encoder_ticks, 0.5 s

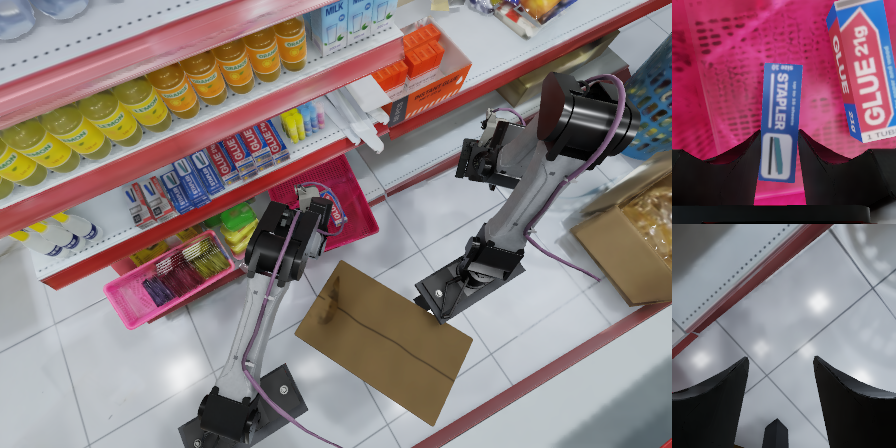R joints -46 114 26 38 -4 -5, 227 -495 324, 48 -41 -78, -64 -77 0, 61. L joints -47 166 83 29 -18 -22, 361 -55 159, 62 -20 -76, -31 -95 -1, 34. Camera 14 59 1154, 30 -17 -94, -50 -87 0
1520,3350,2339,2479,2002,1993,61,1517,3932,2993,2382,1838,1795,34

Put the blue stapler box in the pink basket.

1520,3350,2339,2479,2002,1993,62,1517,3937,3016,2376,1815,1789,27
